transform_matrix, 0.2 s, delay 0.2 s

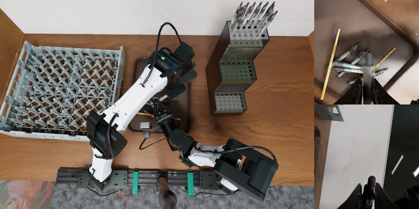R 286 29 200, 90 43 1, -8 13 99, 12. L 329 -33 209, 11 -16 -98, -82 -57 0, 10. Camera 24 19 906, 34 1 -94, 2 -100 -1
right matrix: -0.426 -0.079 0.901 0.286 0.892 0.132 0.433 0.029 -0.153 0.988 0.015 0.200; gripper: 0.012
left matrix: 0.562 -0.820 0.113 0.329 -0.803 -0.573 -0.162 -0.033 0.198 0.000 -0.980 0.209; gripper: 0.010

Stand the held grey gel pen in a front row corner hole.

right matrix: -0.431 -0.091 0.898 0.285 0.885 0.150 0.441 0.029 -0.175 0.984 0.015 0.200; gripper: 0.000
left matrix: 0.562 -0.820 0.111 0.328 -0.804 -0.573 -0.160 -0.032 0.195 0.001 -0.981 0.207; gripper: 0.024
